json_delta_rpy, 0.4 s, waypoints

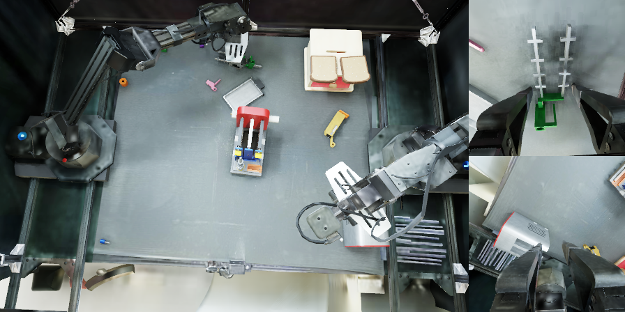R -173 -224 258, -5 7 -100, 82 57 0, 24. L 321 13 12, 0 -1 -100, 100 -7 0, 49. Camera -277 1 1035, 26 2 -97, 4 -100 -1

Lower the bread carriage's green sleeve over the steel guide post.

{"left": {"position": {"x": 0.1, "y": 0.8, "z": -0.1}, "rotation": {"roll": 0.0, "pitch": 0.0, "yaw": 0.2}, "grip": 0.11}}
